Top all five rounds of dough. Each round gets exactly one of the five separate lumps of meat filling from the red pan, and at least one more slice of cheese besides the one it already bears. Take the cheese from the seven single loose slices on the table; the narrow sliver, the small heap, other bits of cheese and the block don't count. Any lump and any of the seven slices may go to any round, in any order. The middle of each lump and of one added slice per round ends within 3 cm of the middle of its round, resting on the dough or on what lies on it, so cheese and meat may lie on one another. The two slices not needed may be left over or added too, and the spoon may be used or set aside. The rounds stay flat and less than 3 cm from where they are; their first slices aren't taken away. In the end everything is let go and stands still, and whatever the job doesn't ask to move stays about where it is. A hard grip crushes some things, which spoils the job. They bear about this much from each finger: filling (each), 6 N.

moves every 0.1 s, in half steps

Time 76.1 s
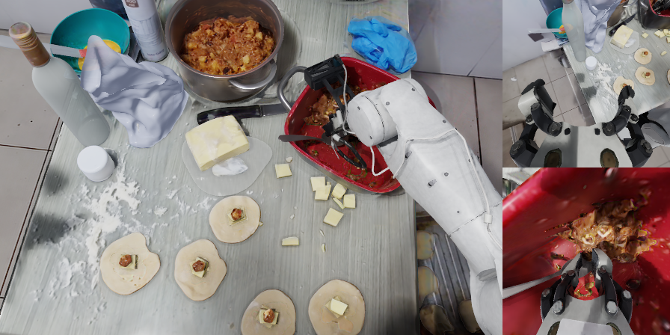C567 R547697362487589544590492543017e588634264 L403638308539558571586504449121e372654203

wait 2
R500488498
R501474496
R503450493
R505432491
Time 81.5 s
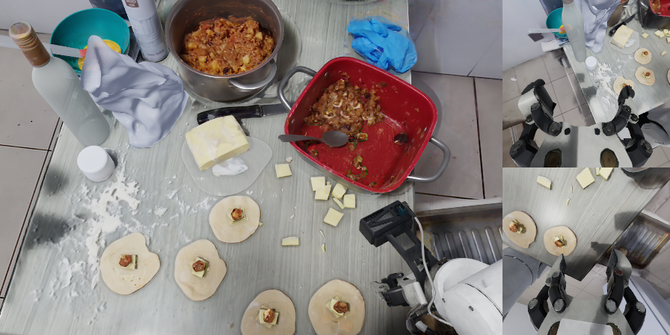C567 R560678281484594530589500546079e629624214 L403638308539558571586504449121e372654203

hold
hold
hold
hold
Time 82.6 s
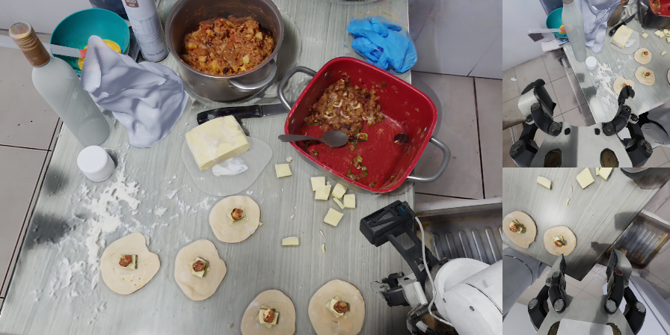C567 R560678281484594530589500546079e629624213 L403638308539558571586504449121e372654203

done
